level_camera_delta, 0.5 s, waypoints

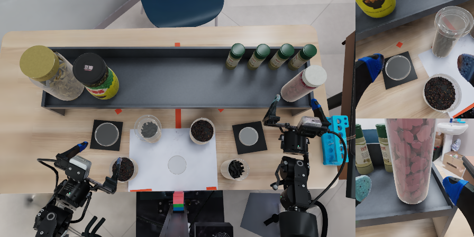R 326 671 196, 14 2 99, 99 0 -14, 93. L -208 665 48, 36 47 81, 91 3 -42, 94. Camera 848, -1 98 20, 100 1 0

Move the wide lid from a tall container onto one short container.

R437492461481480490501 L551541514512494500501
